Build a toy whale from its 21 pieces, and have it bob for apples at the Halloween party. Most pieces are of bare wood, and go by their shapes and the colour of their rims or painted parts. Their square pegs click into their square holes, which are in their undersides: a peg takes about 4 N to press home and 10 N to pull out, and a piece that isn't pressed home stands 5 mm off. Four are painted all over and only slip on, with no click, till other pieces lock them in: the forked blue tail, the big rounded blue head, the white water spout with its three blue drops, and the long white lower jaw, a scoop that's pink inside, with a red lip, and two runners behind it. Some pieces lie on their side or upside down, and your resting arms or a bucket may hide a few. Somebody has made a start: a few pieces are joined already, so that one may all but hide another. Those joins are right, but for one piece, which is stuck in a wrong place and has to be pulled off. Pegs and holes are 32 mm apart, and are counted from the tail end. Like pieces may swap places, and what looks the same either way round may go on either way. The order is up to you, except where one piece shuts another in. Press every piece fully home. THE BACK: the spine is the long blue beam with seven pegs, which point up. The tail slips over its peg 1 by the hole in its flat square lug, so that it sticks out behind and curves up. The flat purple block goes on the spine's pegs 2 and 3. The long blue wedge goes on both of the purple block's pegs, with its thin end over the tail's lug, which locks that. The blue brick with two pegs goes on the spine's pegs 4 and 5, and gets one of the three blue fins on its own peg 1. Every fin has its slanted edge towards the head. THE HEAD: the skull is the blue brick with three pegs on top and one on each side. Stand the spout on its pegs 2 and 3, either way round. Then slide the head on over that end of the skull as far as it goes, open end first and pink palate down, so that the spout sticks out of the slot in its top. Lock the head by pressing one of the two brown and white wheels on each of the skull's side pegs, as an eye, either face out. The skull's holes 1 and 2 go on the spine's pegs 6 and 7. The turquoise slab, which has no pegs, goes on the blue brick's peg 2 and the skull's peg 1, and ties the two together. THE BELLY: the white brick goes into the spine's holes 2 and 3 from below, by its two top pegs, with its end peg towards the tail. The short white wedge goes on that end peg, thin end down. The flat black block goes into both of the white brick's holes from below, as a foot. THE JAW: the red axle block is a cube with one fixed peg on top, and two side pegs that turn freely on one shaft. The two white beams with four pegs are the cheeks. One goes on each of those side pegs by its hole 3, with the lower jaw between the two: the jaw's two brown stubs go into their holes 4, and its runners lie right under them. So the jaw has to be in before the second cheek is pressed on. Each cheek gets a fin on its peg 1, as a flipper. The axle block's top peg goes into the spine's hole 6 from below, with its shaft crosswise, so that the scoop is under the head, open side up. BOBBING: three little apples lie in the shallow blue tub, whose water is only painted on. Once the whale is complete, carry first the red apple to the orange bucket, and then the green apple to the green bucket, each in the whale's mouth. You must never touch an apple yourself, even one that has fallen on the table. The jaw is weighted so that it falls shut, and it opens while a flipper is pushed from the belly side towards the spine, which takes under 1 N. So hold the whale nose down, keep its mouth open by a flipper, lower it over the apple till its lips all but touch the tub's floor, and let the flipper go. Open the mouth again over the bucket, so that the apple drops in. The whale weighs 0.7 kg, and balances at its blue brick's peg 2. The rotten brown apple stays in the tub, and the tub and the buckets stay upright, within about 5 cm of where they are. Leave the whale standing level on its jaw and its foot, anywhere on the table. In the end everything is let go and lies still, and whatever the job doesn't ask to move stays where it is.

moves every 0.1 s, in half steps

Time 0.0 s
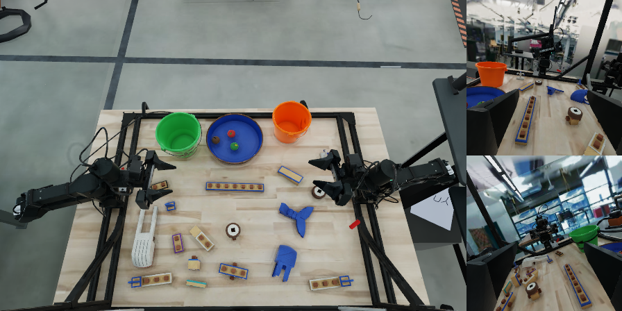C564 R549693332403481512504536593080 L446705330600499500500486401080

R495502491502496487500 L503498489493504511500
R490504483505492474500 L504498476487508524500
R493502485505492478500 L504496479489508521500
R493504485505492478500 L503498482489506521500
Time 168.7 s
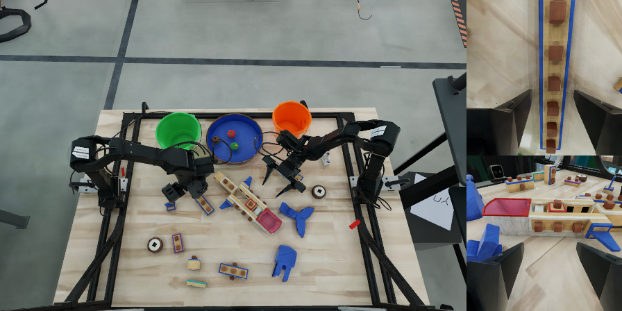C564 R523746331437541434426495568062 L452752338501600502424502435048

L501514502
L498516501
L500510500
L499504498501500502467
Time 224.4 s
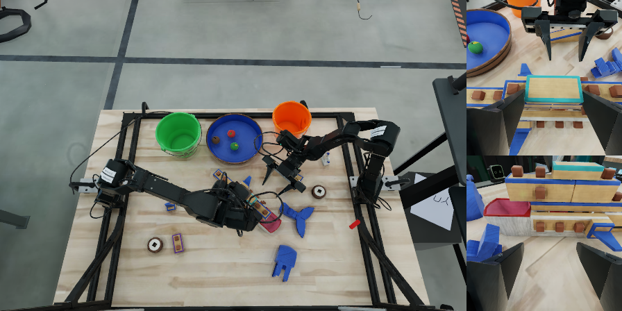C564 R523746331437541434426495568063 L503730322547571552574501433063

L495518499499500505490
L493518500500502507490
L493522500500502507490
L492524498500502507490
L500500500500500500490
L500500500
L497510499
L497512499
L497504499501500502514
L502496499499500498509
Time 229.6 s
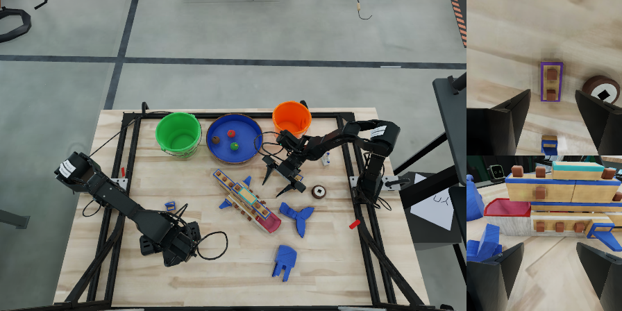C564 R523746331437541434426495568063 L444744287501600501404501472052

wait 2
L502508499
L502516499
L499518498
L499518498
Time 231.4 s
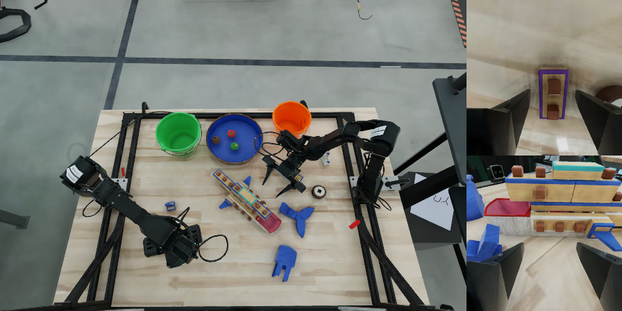C564 R523746331437541434426495568063 L444753286501600501404502473052

L500508500
L498508501
L499504503500500500464
L500502500500500500464
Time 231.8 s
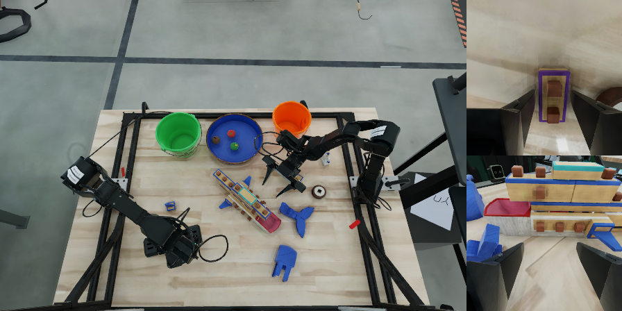C564 R523746331437541434426495568063 L444754286501600501404502473035

L500500500499500498476
L500500500500500500486
L501500502500500500486
L500500500500500500486
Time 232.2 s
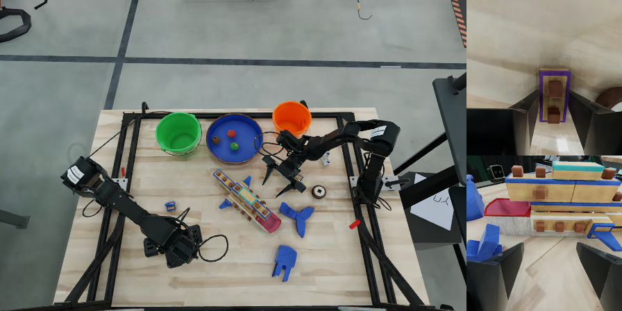C564 R523746331437541434426495568063 L444754286501600501404502473031

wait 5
L507496503500498500490
L529486513500492500490
L560472529500484500490
L585458549499476498490
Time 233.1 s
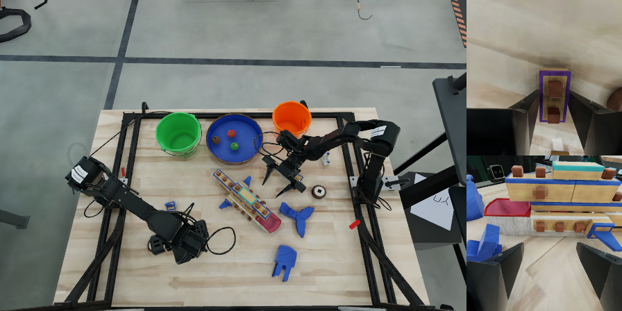C564 R523746331437541434426495568063 L452751290501600501406502466031

L601448570499470498490
L602442592500466500490
L599438613500464500490
L589434629500464500490
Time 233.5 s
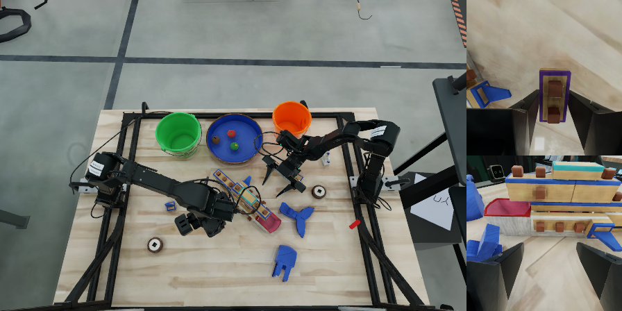C564 R523746331437541434426495568063 L472740310501600502417502445031

L570438635500466500490
L551444631500470500490
L532454616500474500490
L519464589502480499490
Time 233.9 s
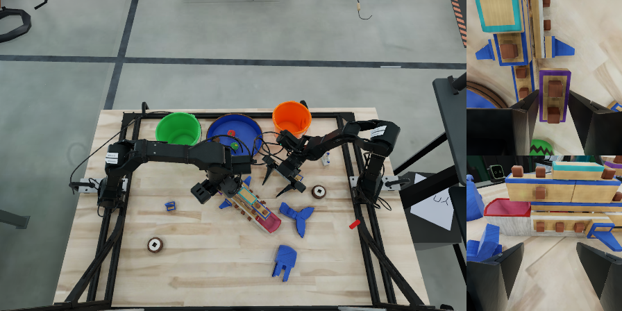C564 R523746331437541434426495568063 L481730334500600502430501429031

L509478553500488500490
L505490520
L502496503
hold
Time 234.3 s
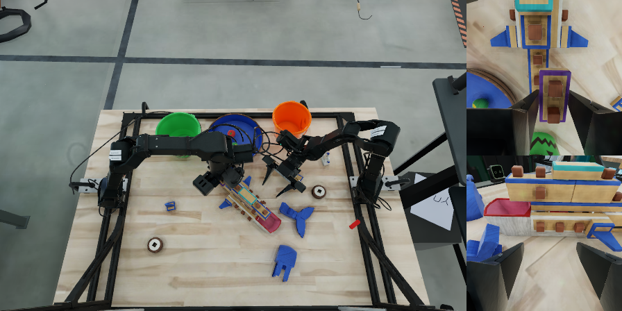C564 R523746331437541434426495568063 L482729339499600502432501427031

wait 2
L507506500
L520520502
L524526504
L514516503
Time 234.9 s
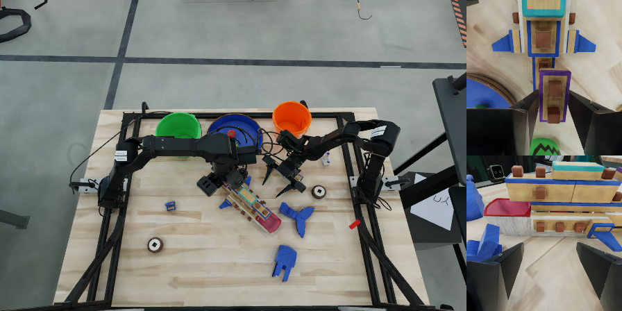C564 R523746331437541434426495568063 L484732339499600502432501427031

L504504500
hold
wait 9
L507504503
L523510500
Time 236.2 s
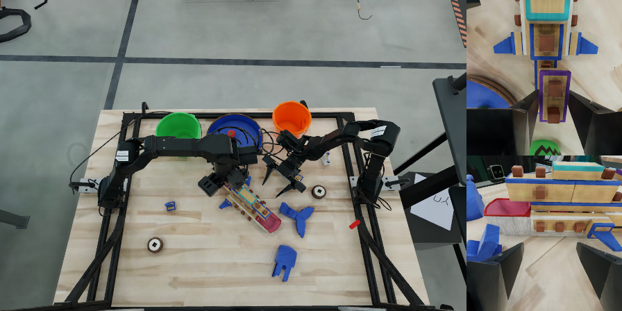C564 R523746331437541434426495568063 L486733339500600502432501427031

L525514499502498499490
L515508498
L504502500
hold
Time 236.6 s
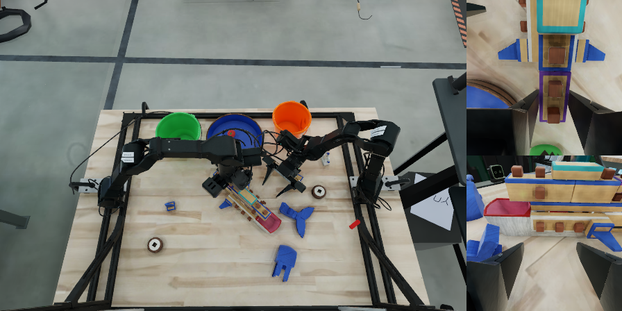C564 R523746331437541434426495568063 L488734339500600502433502426031

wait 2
L498504501
L500508500
L500512500
L500512500
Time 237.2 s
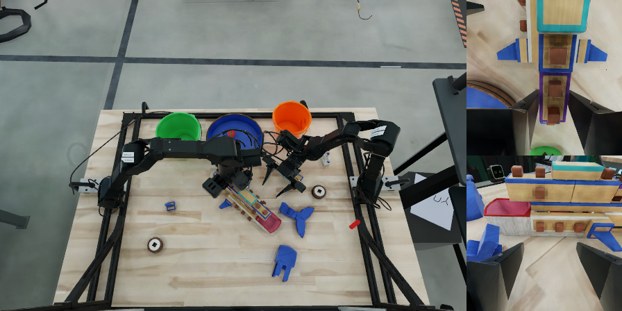C564 R523746331437541434426495568063 L488735339500600502433502426031

L500514500
L500510500
L498510501
L496510500499500503490
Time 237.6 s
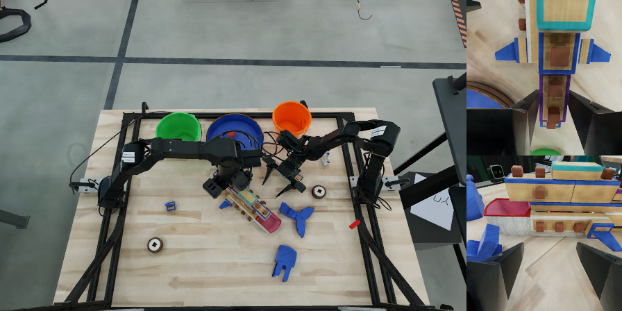C564 R523746331437541434426495568063 L488737339500600503433502426031

L495512499
L495512499
L495514499500500504490
L495516499
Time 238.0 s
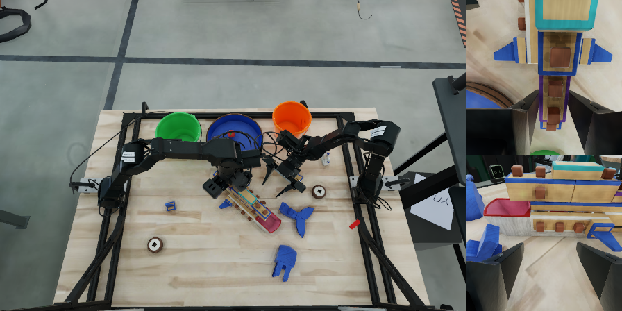C564 R523746331437541434426495568063 L488738339500600503433502426031

L496514500499500505490
L493514500
L493516500
L493518497
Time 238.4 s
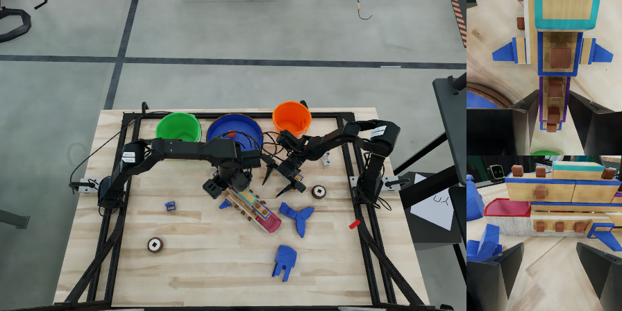C564 R523746331437541434426495568063 L488738339500600503433502426031

L500500500500500500490
L500500500
L500506500
L497506499
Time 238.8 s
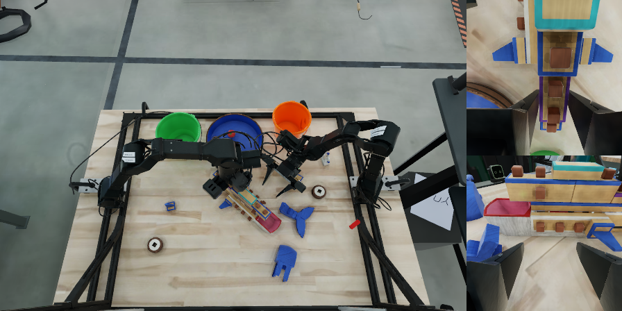C564 R523746331437541434426495568063 L488738339500600503433502426031

L497506499
L497504499500500500519
L498502501500500500519
L498492501500500500515
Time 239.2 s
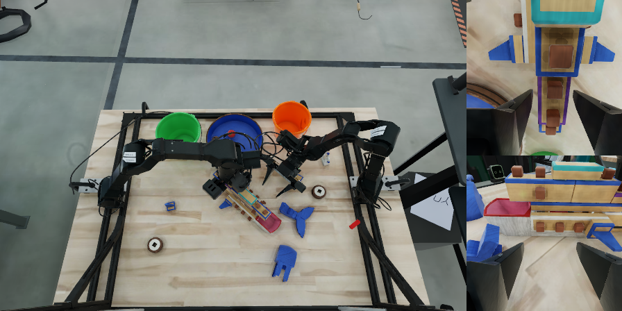C564 R523746331437541434426495568063 L488739339499600502433501426047

L502476499
L502470499
L500468500
L501468502
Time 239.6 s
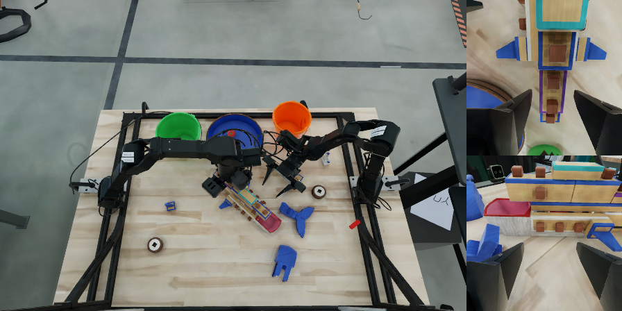C564 R523746331437541434426495568063 L488734340499600503433501426049

L500468500
L502480499
L500492500
hold
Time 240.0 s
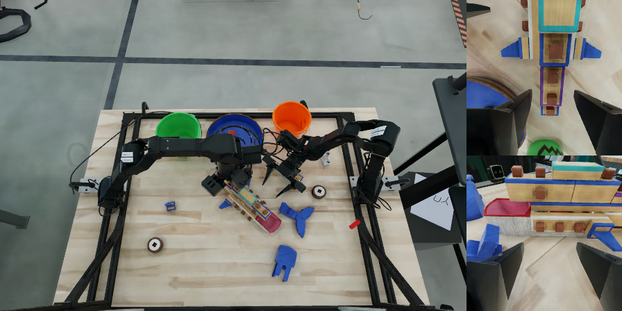C564 R523746331437541434426495568063 L488731340499600503433501426049

hold
L502496499
hold
L502496499
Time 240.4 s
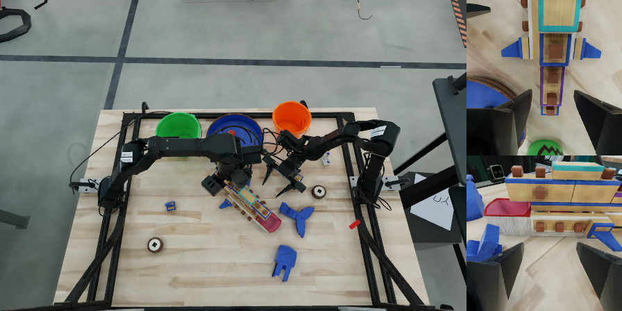C564 R523746331437541434426495568063 L488731340500600503433502426049

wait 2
L499498498500498500500
L492496495500494500500
L485494486501490497500
L473494479501484497500
L466490471501478495500
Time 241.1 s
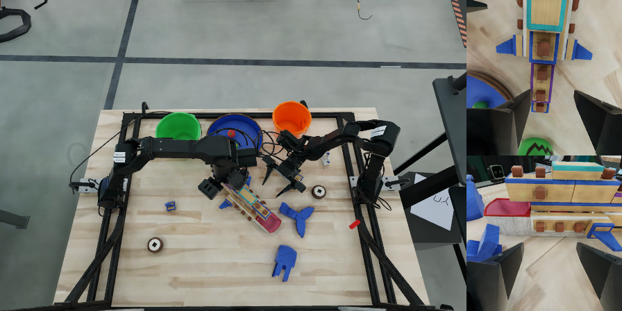C564 R523746331437541434426495568063 L484729336501600503439503421049

L457492467500474493500
L448492468500472493500
L440496466499468491500
L434502465499466491500
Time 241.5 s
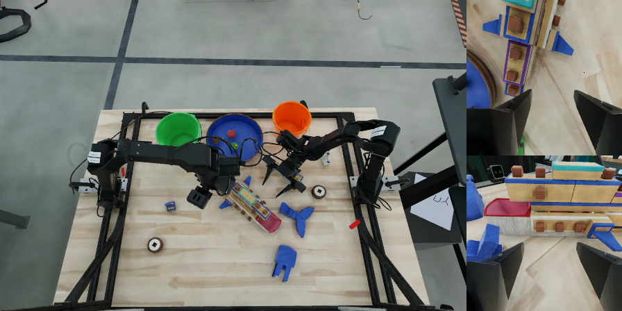C564 R523746331437541434426495568063 L473728330506600505457507410049

L427508464498464489500
L422514468498464489500
L420520471496462489500
L420526476496462489500
